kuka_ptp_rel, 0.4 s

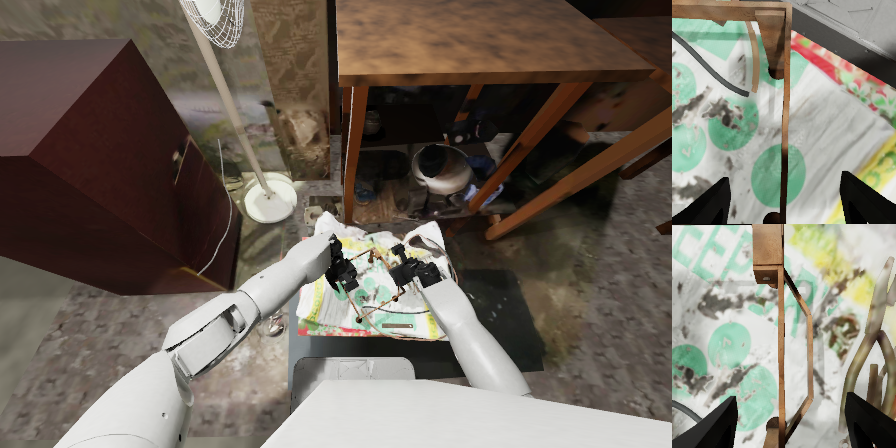R joints 8 -17 17 87 2 -45 17, 475 -168 187, 42 22 -88, 47 -88 0, 58. L joints 26 22 -61 -67 -32 -28 77, 414 36 183, -42 -24 -88, -50 87 0, 59. Torso joints -371. Base. Camera 161 62 1072, 51 1 -86, 0 -100 -1

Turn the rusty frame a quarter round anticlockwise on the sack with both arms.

R: PTP_REL {A1 -0.06, A2 0.00, A3 0.02, A4 -0.15, A5 0.00, A6 0.00, A7 0.00}
R: GRIP(60.2)
L: PTP_REL {A1 0.18, A2 -0.39, A3 -0.45, A4 0.13, A5 -0.82, A6 -0.44, A7 0.03}
L: GRIP(59.9)
